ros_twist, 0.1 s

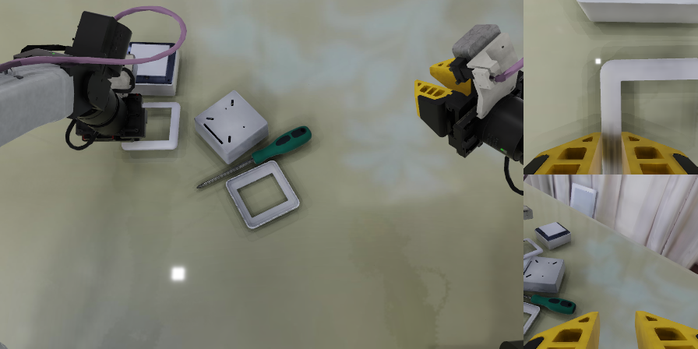R 330 -206 231, 77 56 -31, 62 -76 17, 23. L 400 205 27, 31 -3 -95, -3 -100 2, 12. Camera -22 4 730, 43 -1 -90, -3 -100 0

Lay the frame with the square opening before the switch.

right_twist: {linear: {x: 0.000, y: 0.000, z: 0.000}, angular: {x: 0.00, y: 0.00, z: 0.00}}
right_gripper: {position: 0.024}
left_twist: {linear: {x: 0.003, y: -0.002, z: -0.019}, angular: {x: 0.00, y: 0.00, z: 0.00}}
left_gripper: {position: 0.000}
